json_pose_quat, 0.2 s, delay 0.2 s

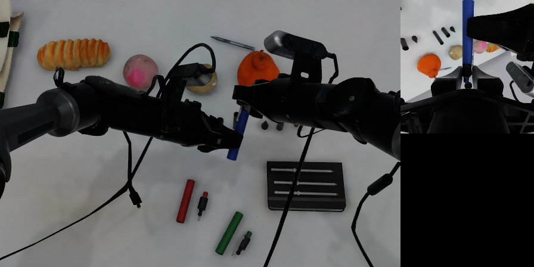R 368 -54 207, 48 51 -71, -9 84 54, 16. L 315 -24 174, 2 -83 -55, 60 45 -66, 14. Camera -1 6 841, 44 2 -90, 0 -100 -3
{"right": {"position": [0.368, -0.054, 0.207], "rotation": [0.251, 0.028, 0.925, 0.283], "gripper": 0.016}, "left": {"position": [0.315, -0.024, 0.174], "rotation": [0.157, 0.273, 0.837, -0.447], "gripper": 0.014}}

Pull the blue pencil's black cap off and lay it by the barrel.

{"right": {"position": [0.381, -0.056, 0.217], "rotation": [0.269, 0.029, 0.921, 0.280], "gripper": 0.000}, "left": {"rotation": [0.157, 0.272, 0.838, -0.447], "gripper": 0.000}}
